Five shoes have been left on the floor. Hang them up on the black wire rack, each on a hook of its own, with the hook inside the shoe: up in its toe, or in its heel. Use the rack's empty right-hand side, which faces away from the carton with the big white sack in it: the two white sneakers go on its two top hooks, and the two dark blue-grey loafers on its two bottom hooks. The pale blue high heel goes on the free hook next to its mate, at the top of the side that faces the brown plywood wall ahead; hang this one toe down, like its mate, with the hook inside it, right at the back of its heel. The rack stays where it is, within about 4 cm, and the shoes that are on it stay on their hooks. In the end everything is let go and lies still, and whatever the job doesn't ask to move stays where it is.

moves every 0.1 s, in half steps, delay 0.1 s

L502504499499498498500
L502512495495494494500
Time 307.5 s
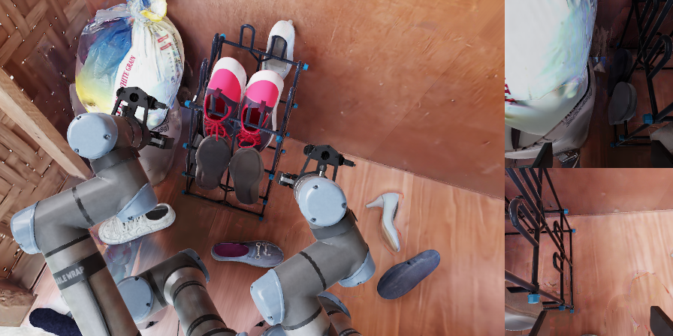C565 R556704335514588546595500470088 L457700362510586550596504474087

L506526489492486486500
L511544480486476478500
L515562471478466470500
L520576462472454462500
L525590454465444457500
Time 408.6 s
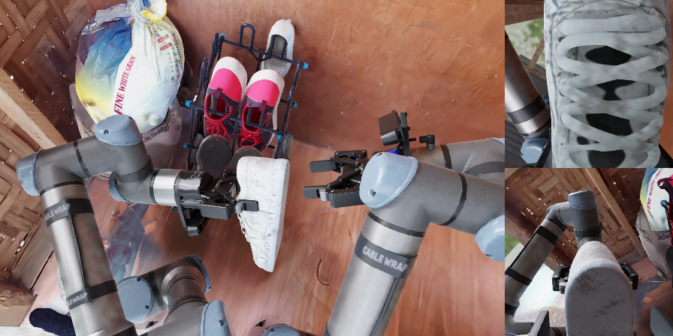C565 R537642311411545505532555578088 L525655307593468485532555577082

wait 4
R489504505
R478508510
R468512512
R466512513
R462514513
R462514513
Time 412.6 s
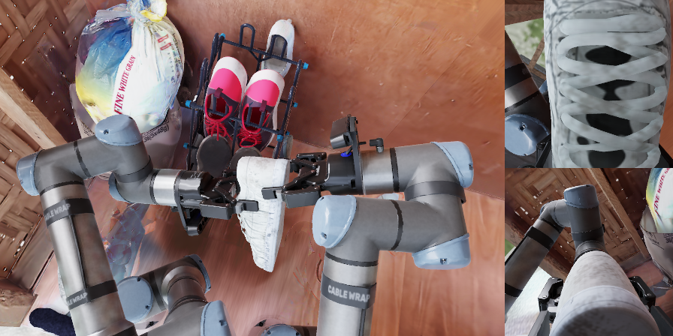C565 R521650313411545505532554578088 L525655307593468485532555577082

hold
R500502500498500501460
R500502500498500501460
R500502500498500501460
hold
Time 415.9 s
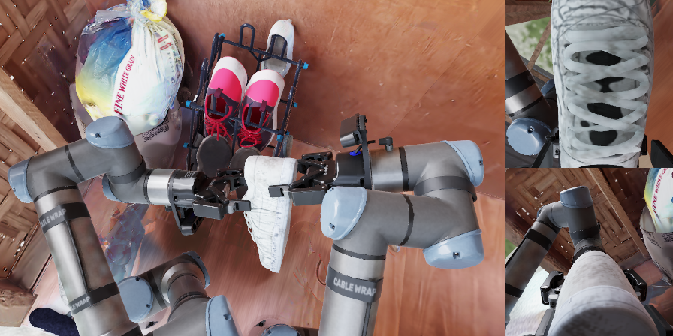C565 R525649313410544505531555577080 L522656308594469485531555577087

R527484497 L477510502
R525486497 L477508504
R522488499 L479508503
R519490498 L483506501
R517490499 L486506502
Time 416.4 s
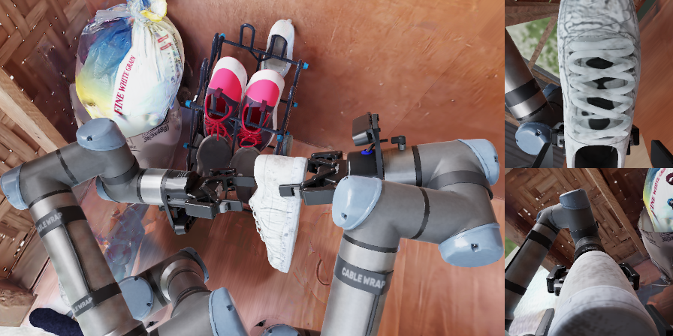C565 R529647312410544505531555577080 L519658308594469485531555577087

R514492498 L486506502
R514492498 L487504501
R513492499 L487504501
R513492499 L489504500
R511494500 L489504500
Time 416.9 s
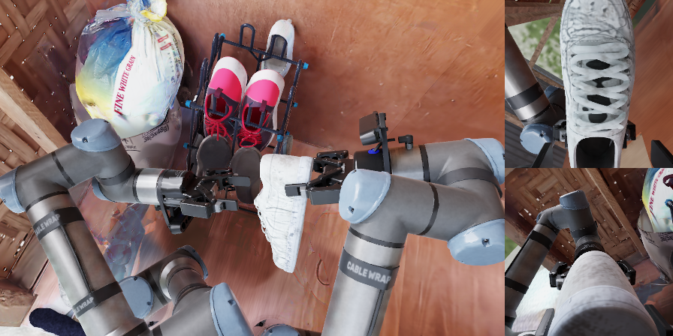C565 R531646312410544505531555577080 L516658309594469485531555577087

R511494500 L491504500
R508494499 L492504501
R508494499 L494504501
R508496499 L494502501
R508496499 L494502501
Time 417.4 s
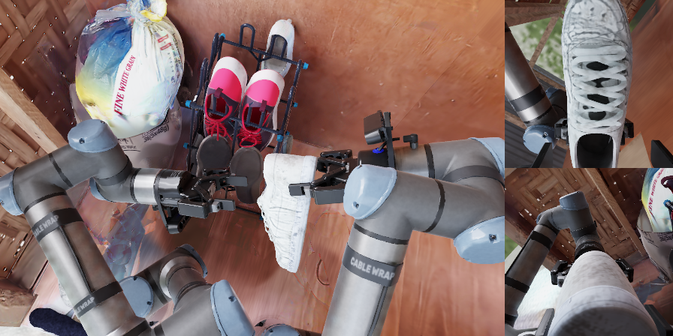C565 R532645312410544505531555577080 L515659309594469485531555577087

R508496499 L494502501
R508496499 L494502501
R508494499 L492504501
R508494499 L492504501
R508494499 L492504501
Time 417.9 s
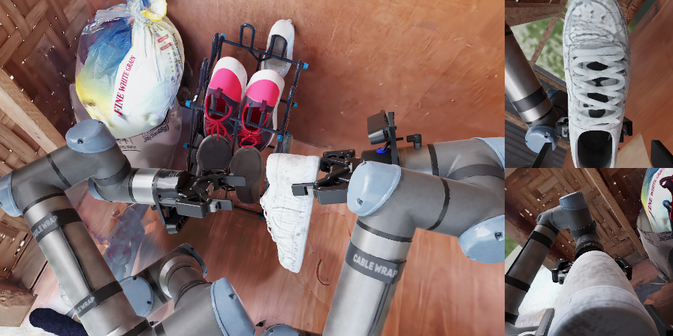C565 R534644312410544505531555577080 L514659309594469485531555577087

R506496499 L494502501
R504496500 L496502500
R504498498 L496502500
hold
hold
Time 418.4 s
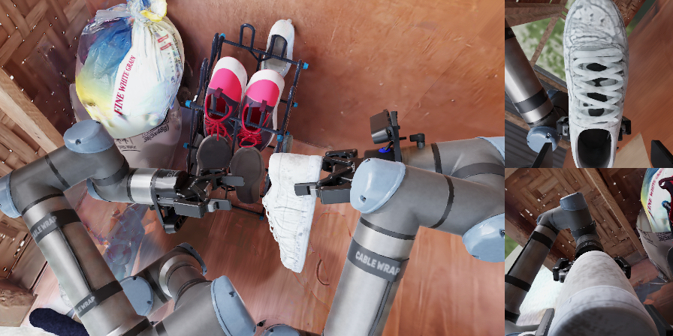C565 R535644312410544505532555577080 L513659309594469485531555577087

hold
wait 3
R507500521505500498490
R528504575517498494490
R561514655534494487490
R598532737551490481490
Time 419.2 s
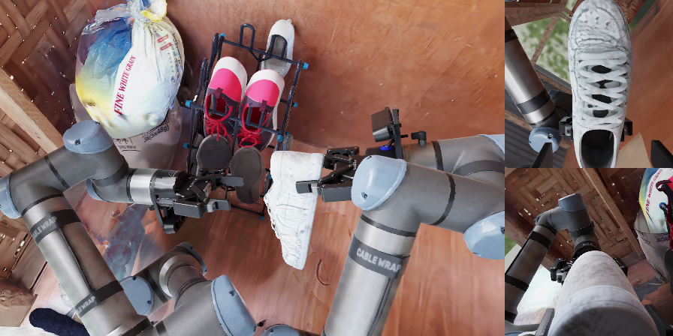C565 R536644315411545506532553579080 L513660309594468485531556577087

R588530708543490483490
R615550753554488478490
R588542689539492485490
R614564727547490479490
R628584745553488476490
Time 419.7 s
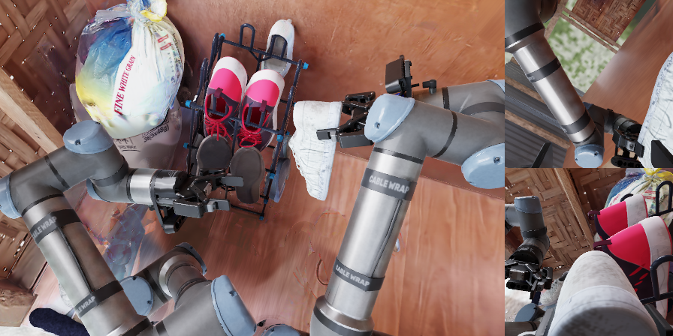C565 R550649348415551513531529590080 L513660309594468485531556577087

R608572699544490480490
R609580692541490479490
R587568649532492483490
R563550605523494487490
R541532567515496493490
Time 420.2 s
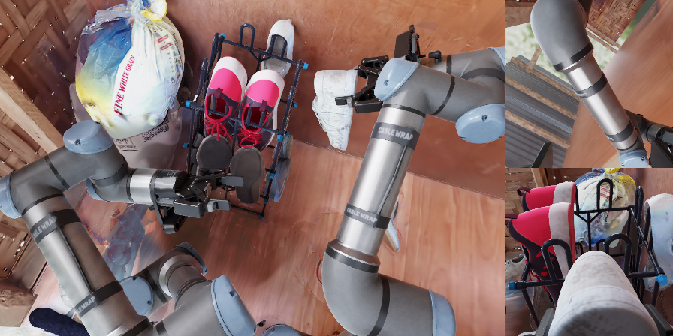C565 R566660377420556521528506596080 L513659309594468485531556577087

R523518536507498497490
R510508517
R504504509
R502502505
hold
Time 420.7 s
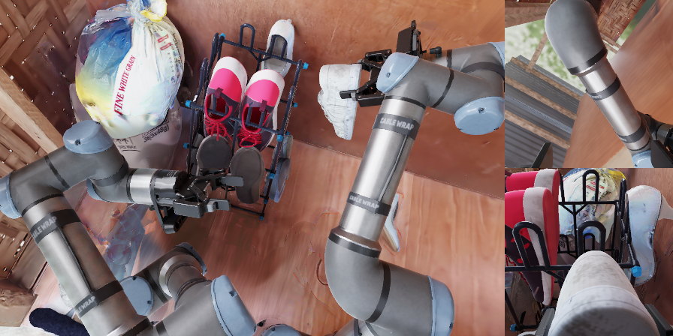C565 R570663384421557522527501596080 L513659309594468485531556577087

hold
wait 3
R491490500499500498490
R486482502500500496490
R477472504499502492490
R472468506499502492490
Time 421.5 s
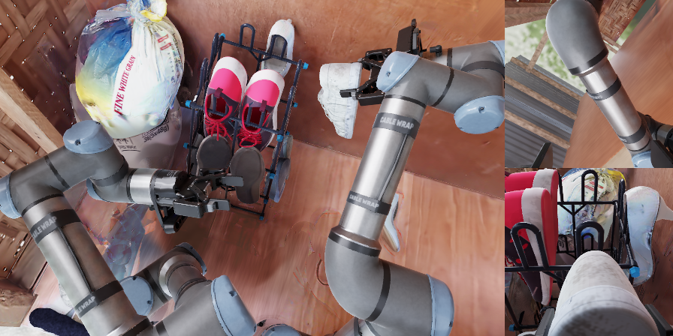C565 R569662384421557522527500596080 L513659309594468485531556577087

R470464507498502490490
R470464507498500490490
R470464507498500490490
R470464507496500491490
R467474509497500493490
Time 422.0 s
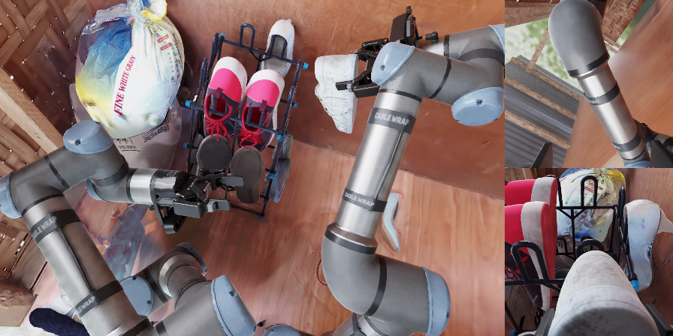C565 R565657385424561522528500596080 L513659309594468485531556577087

R461484511497500493490
R458496510
R459504512
R465508509
R469510505
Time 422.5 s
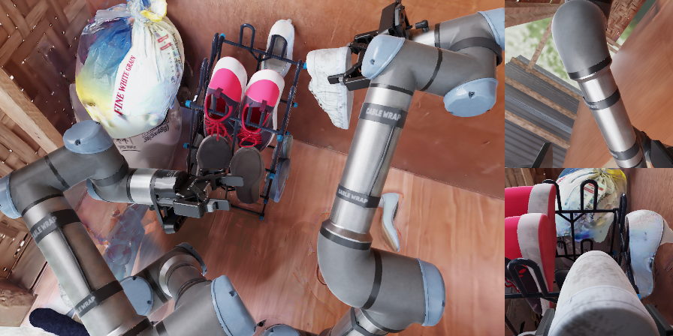C565 R560655387426564522528500596080 L513659309594468485531556577087

R473514503
R476516504
R479512503
R481514502
R483512501
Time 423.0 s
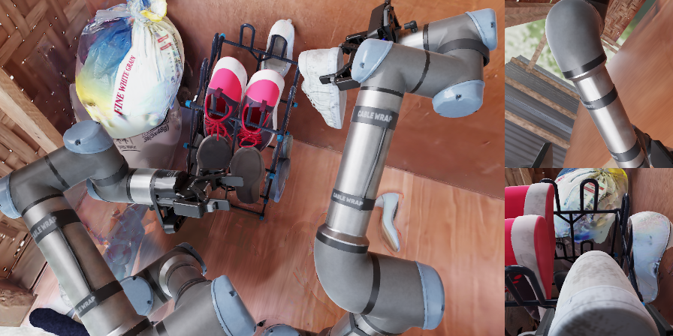C565 R557657388427565521528500596080 L513659309594468485531556577087

R485514500501500502490
R485514500
R487512501
R487510501502500504490
R487508501
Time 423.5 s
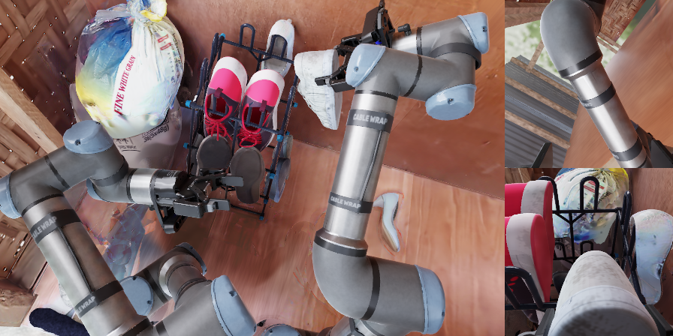C565 R555659388426564522528500596080 L513659309594468485531556577087

R487506501502500505490
R487506499
R488504499
R488504499
R491504500500500504490
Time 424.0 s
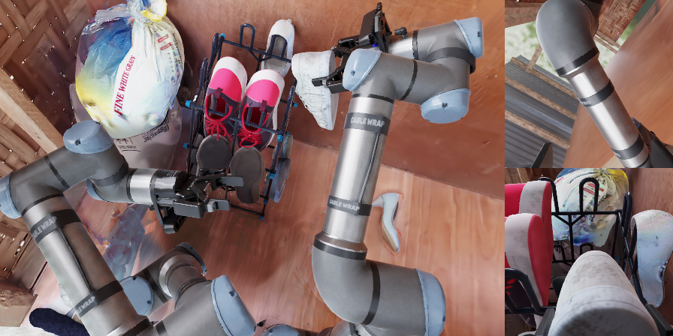C565 R553660389425562522528500596080 L513659309594468485531555577087

R491504500
R491504500
R491502500
R493502499502500504490
R493504499502500505490
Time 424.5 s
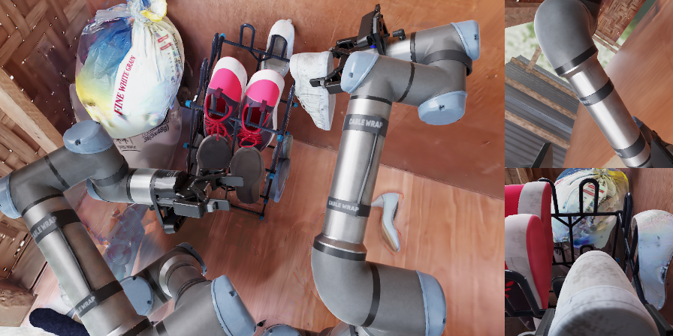C565 R552661389424561522529500596080 L513659309594468485531555577087

R495504498502500505490
R495504498503500507490
R497504497501500508490
R497504497501500508490
R497504497
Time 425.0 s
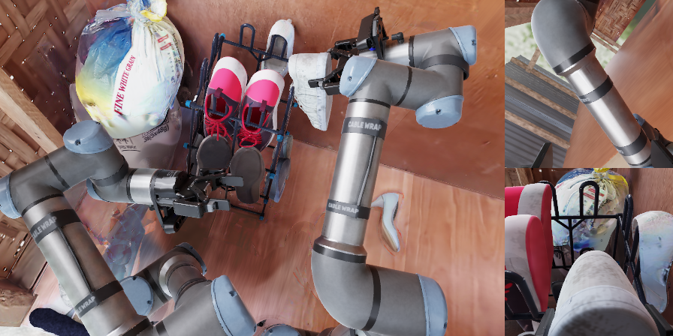C565 R552662389422559523529500596080 L513659309594468485531555577087

hold
hold
hold
hold
hold
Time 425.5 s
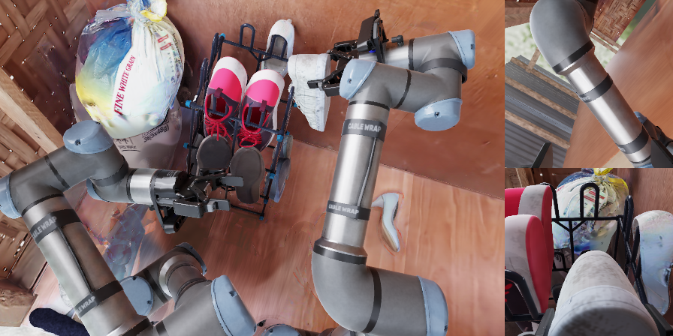C565 R551663389421557523529501596080 L513659309594468485531555577087

hold
hold
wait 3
R501500502500500500514
R501500502500500500508
R501500502500500500508
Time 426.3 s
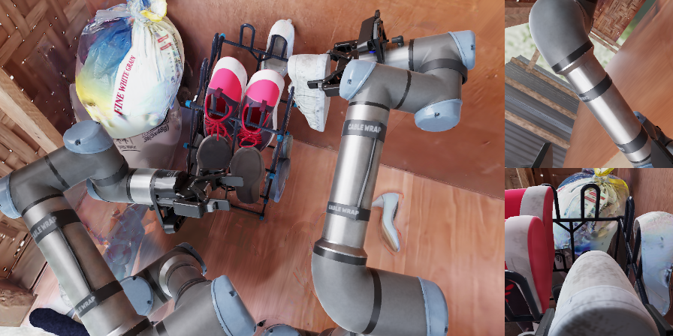C565 R551663389421557523529500596080 L513659309594468485531555577087

R501500502500500500508
R500500500500500500507
R500502500
hold
hold
